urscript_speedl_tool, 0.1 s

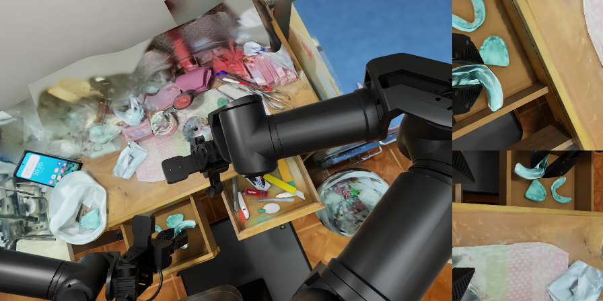R -190 714 62, -41 90 -16, -37 -1 93, 108. L -281 786 -122, 5 98 19, 100 -4 -8, 28. Camera 769, -16 97 17, 99 16 0

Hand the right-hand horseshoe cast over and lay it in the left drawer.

speedl(in_tool([0.000, 0.000, 0.000, 0.00, 0.00, 0.00]), a=5) # right
rq_move(0) # right
speedl(in_tool([-0.061, -0.006, 0.058, 0.09, 0.01, 0.16]), a=5) # left
rq_move(255) # left
